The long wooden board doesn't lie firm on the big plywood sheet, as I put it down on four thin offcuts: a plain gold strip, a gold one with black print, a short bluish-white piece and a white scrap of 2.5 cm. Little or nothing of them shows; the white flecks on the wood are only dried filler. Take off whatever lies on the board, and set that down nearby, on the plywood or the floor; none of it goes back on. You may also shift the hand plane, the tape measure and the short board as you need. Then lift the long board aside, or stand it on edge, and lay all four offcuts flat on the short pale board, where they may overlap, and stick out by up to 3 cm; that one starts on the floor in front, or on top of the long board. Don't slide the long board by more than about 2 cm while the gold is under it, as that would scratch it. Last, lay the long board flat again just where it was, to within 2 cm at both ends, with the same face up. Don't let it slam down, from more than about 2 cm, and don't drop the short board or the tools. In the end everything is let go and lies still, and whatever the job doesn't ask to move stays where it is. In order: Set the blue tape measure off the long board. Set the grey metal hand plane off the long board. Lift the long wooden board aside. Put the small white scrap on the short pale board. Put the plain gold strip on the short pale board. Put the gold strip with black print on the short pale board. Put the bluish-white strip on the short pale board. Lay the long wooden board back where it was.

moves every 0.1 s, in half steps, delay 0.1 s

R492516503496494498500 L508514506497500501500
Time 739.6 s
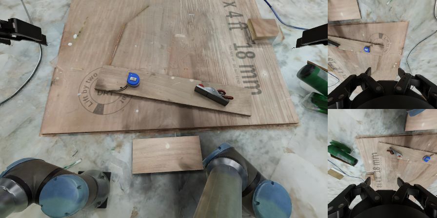C569 R601586322501586550400500501088 L420588325503587549400503500087

R487530505495490498500 L519530511495502502500
R473562512490478493500 L540562522488504501500
R465584515486470492500 L554584531484506502500
R452608518483460490500 L566604538479506502500
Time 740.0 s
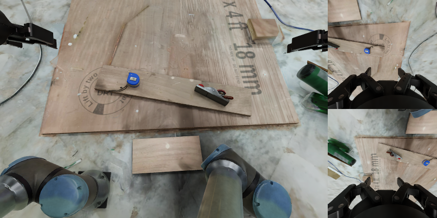C569 R598593324499589546400503492088 L424595328503589545400502502087

R450614519481458489500 L570610540479508502500
R447618520481456489500 L573614541479508504500
R447620520479456488500 L573614541479508504500
R447620520479456488500 L573614541479506504500
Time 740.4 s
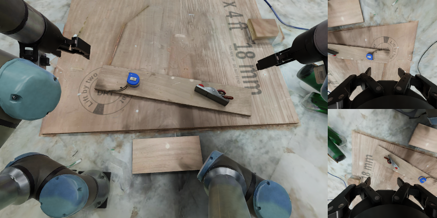C569 R587617328493594532408507462088 L439618336502595530400500507087

R447620520479456488500 L572614541479506502500
R447618520479456488500 L573616541479508502500
R447620520479458488500 L573614541479508504500
R447620520480458487500 L573614541479508504500
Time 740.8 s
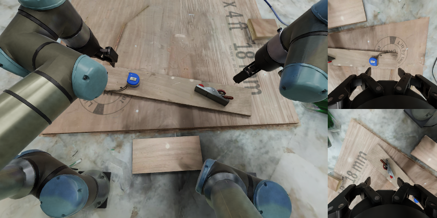C569 R579636331493598519421506440088 L450637343502598519401500511087

R448620518481458489500 L573612543479508504500
R451610517483458490500 L570608540479506502500
R455604517483462490500 L566600538481506503500
R466578513486472492500 L549574528486504502500
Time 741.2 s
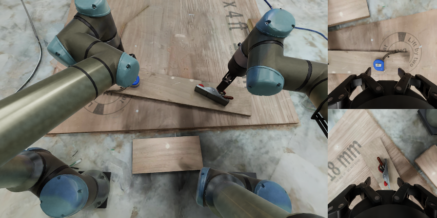C569 R569659335498600504442502419088 L465660351501600504401500516087

R476556509490480493500 L535554520490504502500
R490522507496490498500 L517524510
R496508505 L509510504
hold
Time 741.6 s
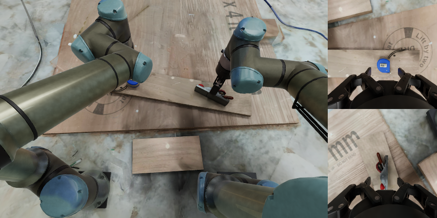C569 R566667336500600500450500414088 L469666354500600500402500517087

hold
hold
R501522498 L502522501
R502544496 L504546500501498498500
R500564496 L503568499
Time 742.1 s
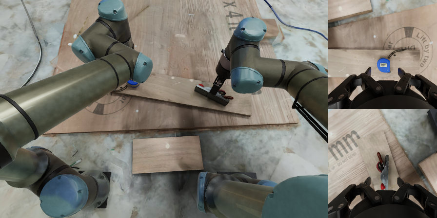C569 R566670336500600500450500414088 L469670354500600500402500517087

R501566498 L501568498
R501564498 L500566500
R501560498 L500560500
R501536498500500500460 L500538500500498500460
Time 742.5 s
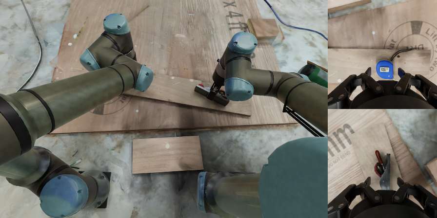C569 R566681336500600500450500414088 L470682354500600500401500517087

R501516498500500500460 L498516499500498500460
R501500498500500500460 L500502500500498500460
R501500498500500500460 L500500500499500502460
R501500498500500500460 L500500500499500502460
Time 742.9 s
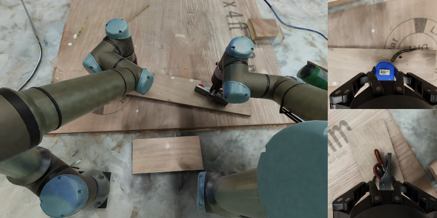C569 R566683336500600500450500414045 L470683354500600500401500516059

R500500500500500500460 L500500500500500500460
R500500500500500500466 L500502500500500500460
R500500500500500500466
R500500500500500500466
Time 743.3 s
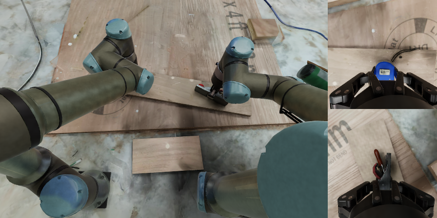C569 R566683335500600500450500414034 L470683354500600500401500516059

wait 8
R504478500 L496480498
R509458500 L493460497
R547458499500520500490 L461458489
R580476496500538500490 L429472482
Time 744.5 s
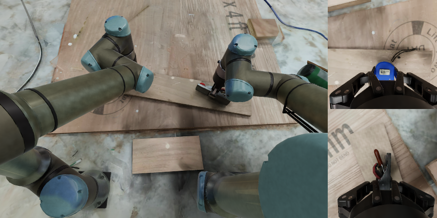C569 R568678335500600500448500415034 L468679353500600500401500516059

R612492495500554500490 L402490474
R614496494500552500490 L397494471
R617498493500554500490 L392498472
R615498492500552500490 L392496472
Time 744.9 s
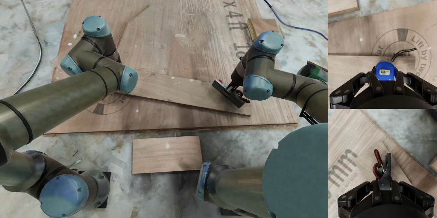C569 R589677334500600500422500437034 L449678348500600500401500516059

R617500493500554500490 L392496472500502500490
R617500493500552500490 L395498471
R618500496500552500490 L395498471
R619498494501552498490 L393498470
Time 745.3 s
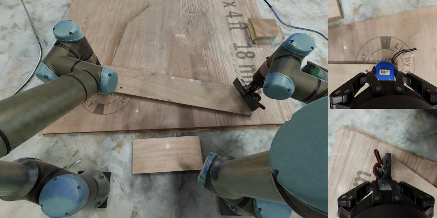C569 R608677333499600500407500463034 L432678343500600499401500517059

R619500494500554500490 L393498470
R619500494500554500490 L393498470
R614502496500552500490 L400502473501502498490
R610504494500552500490 L407506474
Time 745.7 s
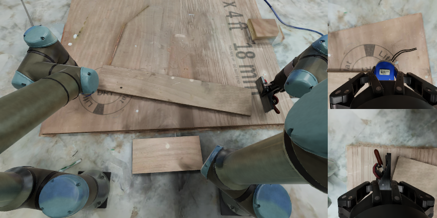C569 R632677331500600500400500500034 L410678337500600500401500517059

R580524496500536500490 L438528481
R551542499500522500490 L465546489
R517552501 L490550498
R507546499 L494540499
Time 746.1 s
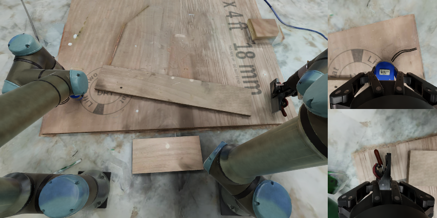C569 R643683331500600500402500518034 L402684335501600500402501518059

R500532500 L498528499
R500522500 L498520499
R499510502500498500540 L500508500499500502528
R500506500500498500540 L500502500499500502528
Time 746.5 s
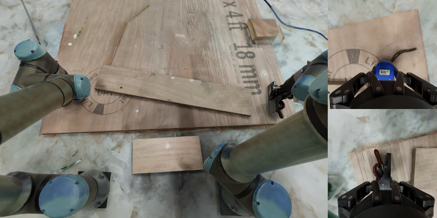C569 R643687331500600500402500518034 L402688335501600500402501518059

R500502500500500500540 L500500500499500502528
R500502500500500500540 L500500500500500500523
R500502500500500500530 L500500500500500500511
R500502500500500500516
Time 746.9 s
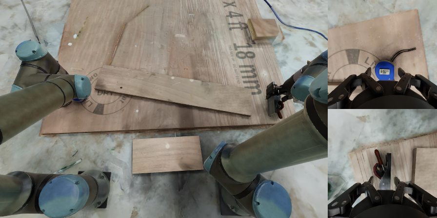C569 R643687331500600500402500517084 L402688335500600500402500518087

hold
hold
hold
hold
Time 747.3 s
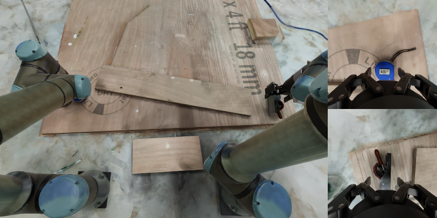C569 R643688331500600500402500518087 L402688334500600500402500518087

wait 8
R500478500 L500474500
R500456500 L500450500
R468436499501500507500 L527432527500500491500
R437436498504500515500 L554436550498500484500
R396460497506500525500 L588460578496500474500
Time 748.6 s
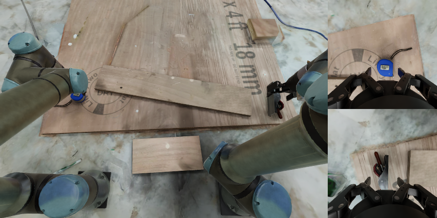C569 R638679330495600501402495518087 L406678338505600499402505518087

R380484495507500529500 L600486586495500472500
R372502493504500530500 L604504590494500469500
R378500494505500528500 L600502586495502472500
R403500496505500524500 L579502568495502476500
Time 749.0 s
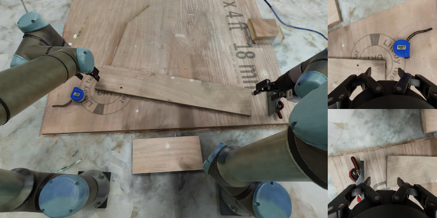C569 R619677329479598504404479518087 L422677352521598496404521517087

R425498495505500518500 L561502554497500483500
R463498499502500510500 L530502526498498490500
R483498499 L512500512
hold
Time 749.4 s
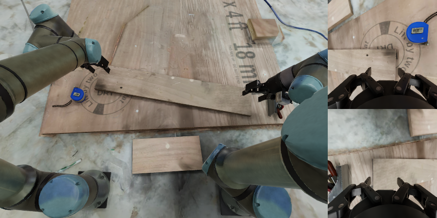C569 R607677328469595506407469517087 L432677361531595494407531517087

hold
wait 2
R497522503 L502522501
R494544504 L502546501
R490558502 L504560500
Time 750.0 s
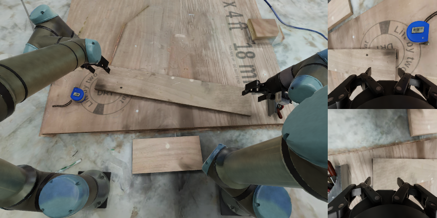C569 R607681329469595506407469517087 L432680361531595494407531517087

R488554501 L505556498
R488540501 L508540497
R488528501 L510528498
R488512501 L512512499
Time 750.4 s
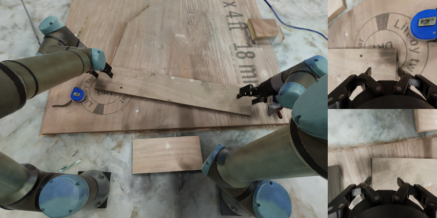C569 R605688329469595506407469517087 L433688361531595494407531517087

R489508500 L510506498
R491502500 L510500498
R491502500 L510500498
R493502501 L507500499
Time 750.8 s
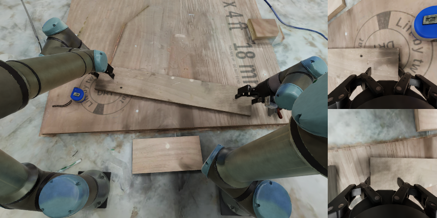C569 R604689330470595506407469517088 L434689361531595494406531517087

R494502499 L505498498
R494502499 L505498498
R494502499 L505498498
R494502499 L505498498
R494502499 L505498498
R494502499 L505498498
R494502499 L504498500
R494502499 L504498500
R494502499 L505498498
R494502499 L505498498
R494502499 L504498500
R494502499 L506498501
R494494499 L506490501
R494486499 L504484500
